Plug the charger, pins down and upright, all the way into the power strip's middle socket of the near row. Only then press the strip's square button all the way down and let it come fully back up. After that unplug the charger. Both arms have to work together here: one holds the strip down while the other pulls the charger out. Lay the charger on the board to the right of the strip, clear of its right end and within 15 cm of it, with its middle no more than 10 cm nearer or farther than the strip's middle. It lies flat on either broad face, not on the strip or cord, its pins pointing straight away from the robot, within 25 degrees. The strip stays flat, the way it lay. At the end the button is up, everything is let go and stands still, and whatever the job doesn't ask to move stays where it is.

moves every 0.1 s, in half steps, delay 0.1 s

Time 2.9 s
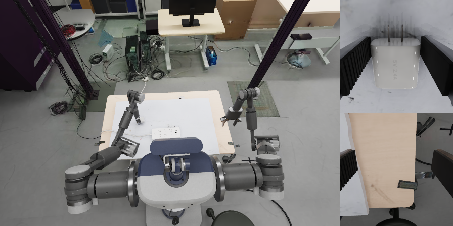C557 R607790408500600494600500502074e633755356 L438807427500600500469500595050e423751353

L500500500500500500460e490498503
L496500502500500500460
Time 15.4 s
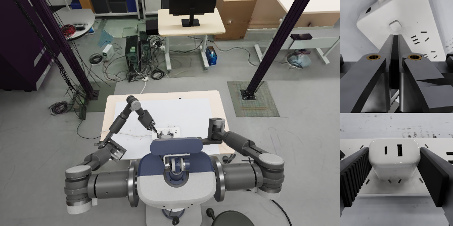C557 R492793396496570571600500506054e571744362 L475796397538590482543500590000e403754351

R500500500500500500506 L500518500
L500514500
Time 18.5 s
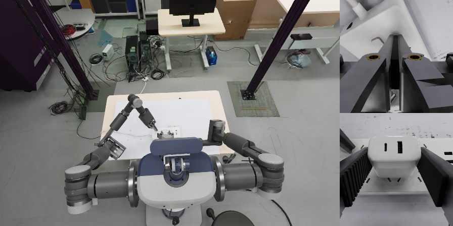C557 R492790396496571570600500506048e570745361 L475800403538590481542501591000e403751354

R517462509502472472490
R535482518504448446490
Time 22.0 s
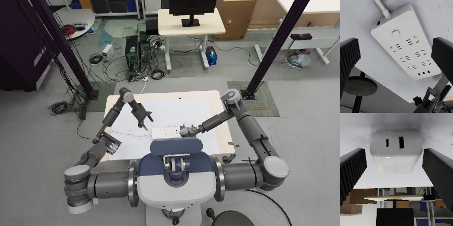C557 R535803416503570571400499506060e591699388 L465783402537591482544500590073e396744358

R500448496494498500511e528472506
R502426494486498501510e548448507
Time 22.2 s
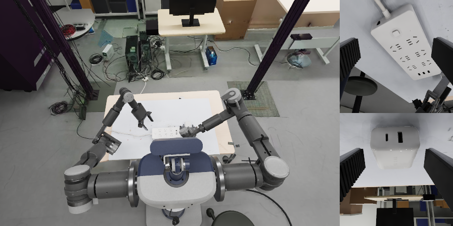C557 R534800415503571571400500505063e593697388 L465783402537591482544500590073e396744358

R508426505476502504509
R513432515468502502505
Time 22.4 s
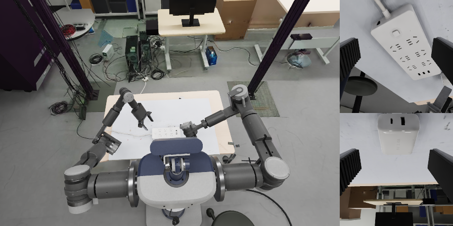C557 R535792412502578562400501503070e600689389 L465783402537591482544500590073e396744358

R513450515476502502500
R509464517488504503500
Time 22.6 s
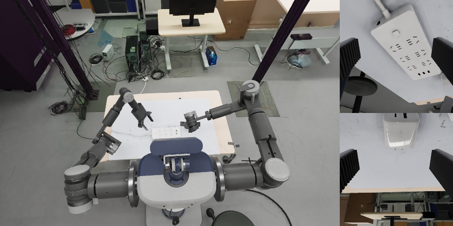C557 R536787414503583555400501504071e605685389 L465783402537591482544500590073e396744358

R506484506494502502500
R502496504
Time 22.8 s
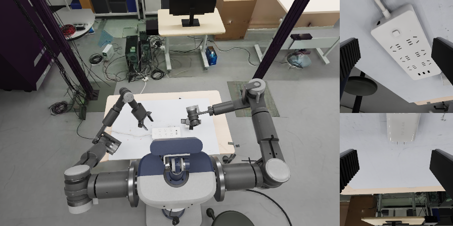C557 R537784414502586551400500505072e609682389 L465783402537591482544500590073e396744358

hold
hold
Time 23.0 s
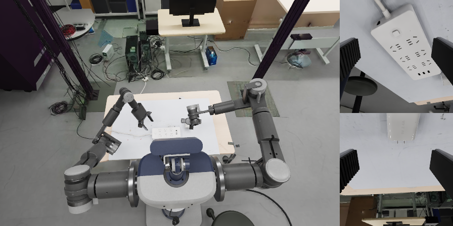C557 R537784414502586551400500505072e609682389 L465783402537591482544500590073e396744358

hold
hold
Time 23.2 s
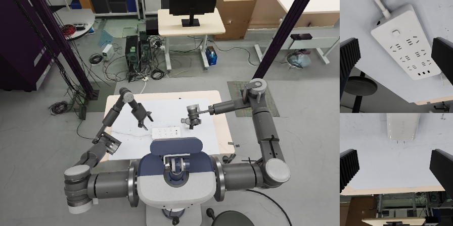C557 R537784414502586551400500505072e609682389 L465783402537591482544500590073e396744358

hold
hold
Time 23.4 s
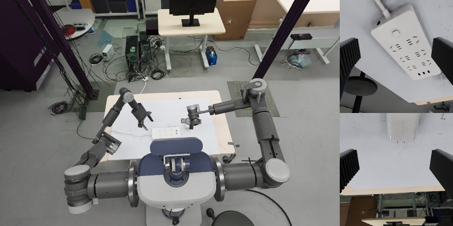C557 R537784414502586551400500505072e609682389 L465783402537591482544500590073e396744358

hold
hold
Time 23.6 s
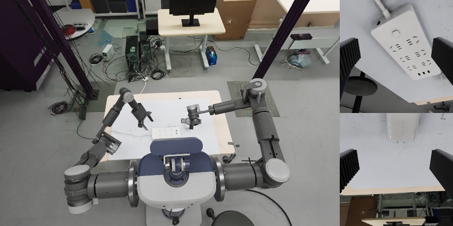C557 R537784414502586551400500505072e609682389 L465783402537591482544500590073e396744358

hold
hold
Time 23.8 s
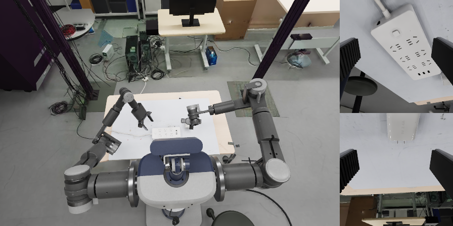C557 R537784414502586551400500505072e609682389 L465783402537591482544500590073e396744358

hold
hold
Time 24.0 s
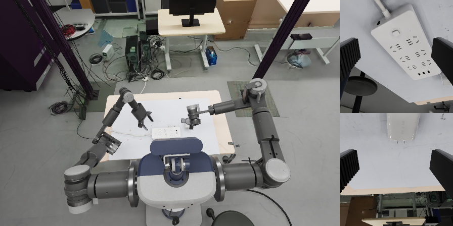C557 R537784414502586551400500505072e609682389 L465783402537591482544500590073e396744358

done
